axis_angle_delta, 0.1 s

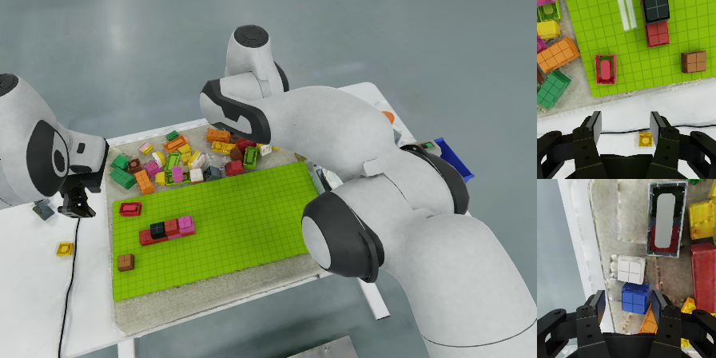R 847 -102 102, 30 10 -95, -95 9 -29, 47. L 620 262 174, 7 1 -100, -97 22 -6, 49. Camera 150 0 809, 54 -15 -82, -27 -96 0

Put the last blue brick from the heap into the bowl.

right position: 0.2 0.4 -0.5; rotation: -0.97 -0.12 -0.20 2.5; gripper: 4.7
left position: 0.0 0.0 0.0; gripper: 5.0
